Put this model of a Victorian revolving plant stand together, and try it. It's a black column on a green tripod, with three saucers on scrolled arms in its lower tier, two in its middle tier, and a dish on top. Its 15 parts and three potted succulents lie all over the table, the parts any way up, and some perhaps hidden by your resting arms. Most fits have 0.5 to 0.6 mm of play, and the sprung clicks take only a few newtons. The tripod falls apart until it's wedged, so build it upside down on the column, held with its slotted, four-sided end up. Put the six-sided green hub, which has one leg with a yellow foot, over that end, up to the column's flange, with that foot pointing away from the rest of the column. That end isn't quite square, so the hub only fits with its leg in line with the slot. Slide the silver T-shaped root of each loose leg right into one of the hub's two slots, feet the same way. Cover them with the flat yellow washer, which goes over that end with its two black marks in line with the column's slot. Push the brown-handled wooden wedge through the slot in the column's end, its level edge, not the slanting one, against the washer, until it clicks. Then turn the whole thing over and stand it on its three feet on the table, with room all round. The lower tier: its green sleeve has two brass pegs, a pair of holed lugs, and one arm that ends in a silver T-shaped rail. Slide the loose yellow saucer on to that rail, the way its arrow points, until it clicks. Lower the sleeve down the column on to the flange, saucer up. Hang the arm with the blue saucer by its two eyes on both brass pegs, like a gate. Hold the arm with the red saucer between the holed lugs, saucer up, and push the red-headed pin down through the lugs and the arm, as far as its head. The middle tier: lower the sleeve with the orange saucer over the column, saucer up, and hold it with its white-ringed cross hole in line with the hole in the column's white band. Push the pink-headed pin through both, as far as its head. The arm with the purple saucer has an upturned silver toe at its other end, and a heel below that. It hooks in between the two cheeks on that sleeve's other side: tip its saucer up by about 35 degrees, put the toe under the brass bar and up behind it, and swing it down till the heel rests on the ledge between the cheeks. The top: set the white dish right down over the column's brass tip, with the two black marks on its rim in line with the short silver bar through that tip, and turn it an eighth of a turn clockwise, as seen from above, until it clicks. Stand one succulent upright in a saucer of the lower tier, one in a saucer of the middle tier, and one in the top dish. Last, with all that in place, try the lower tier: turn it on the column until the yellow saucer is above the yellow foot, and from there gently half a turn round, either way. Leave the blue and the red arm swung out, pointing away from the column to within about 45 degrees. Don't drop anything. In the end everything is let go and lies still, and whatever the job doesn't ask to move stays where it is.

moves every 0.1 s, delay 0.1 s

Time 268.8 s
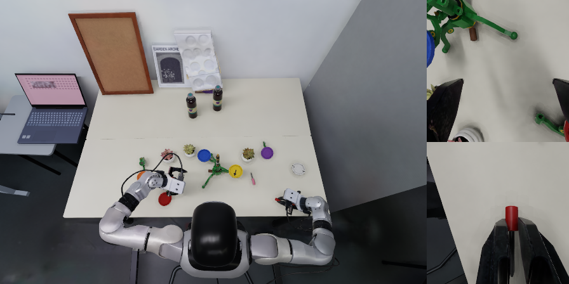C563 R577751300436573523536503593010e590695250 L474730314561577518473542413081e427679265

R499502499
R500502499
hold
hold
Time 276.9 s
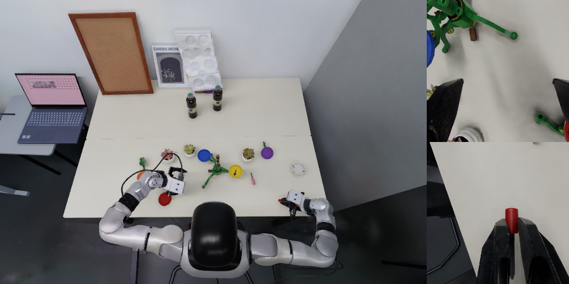C563 R579747298435572525537501593010e590692249 L474730314561577518473542413081e427679265

R500497502
hold
hold
hold
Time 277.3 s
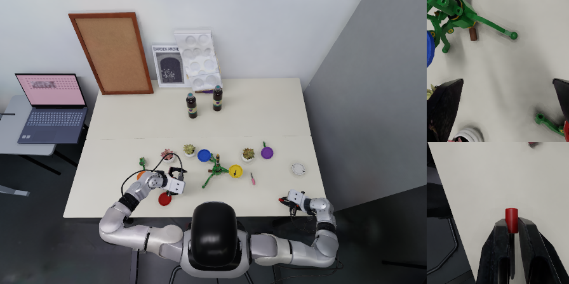C563 R579747299435572526537500593010e590692249 L474730314561577518473542413081e427679265

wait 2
R498504500
R496507501499500500491
R494510501
R495512499497500499491
R495511499497500499491
R495510500
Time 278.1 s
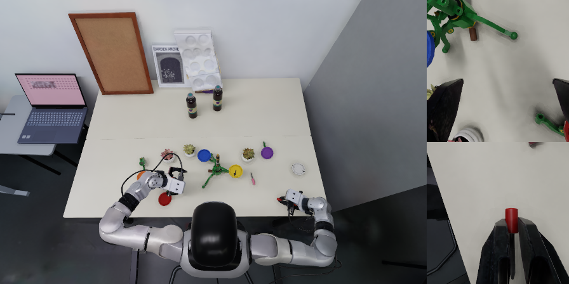C563 R578749300435572525537501593010e590693249 L474730314561577518473542413081e427679265

R495510499
R497508499
R498505498
R499503499
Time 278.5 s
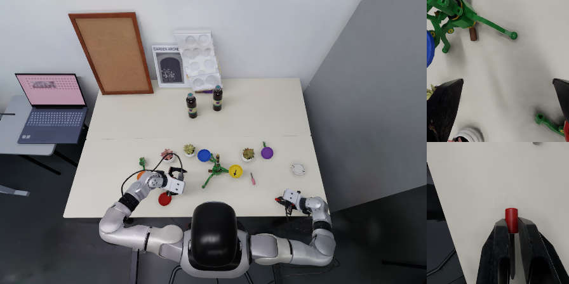C563 R577751300435572525537501593010e590695250 L474730314561577518473542413081e427679265

R500503499
R500503498
R500503498
R500502499
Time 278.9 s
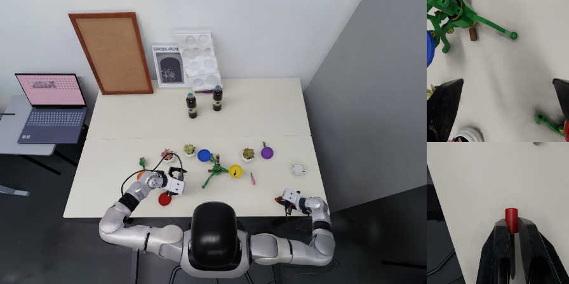C563 R576751300435572525537501593010e590695250 L474730314561577518473542413081e427679265

hold
hold
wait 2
R499503500
R499506500500501500491
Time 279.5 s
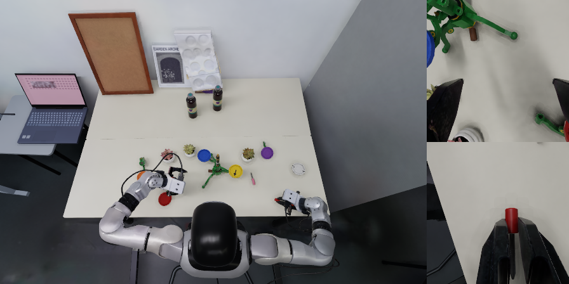C563 R576752300435572524536502593010e590695250 L474730314561577518473542413081e427679265

R500506500
R501506500
R501507501
R501506500
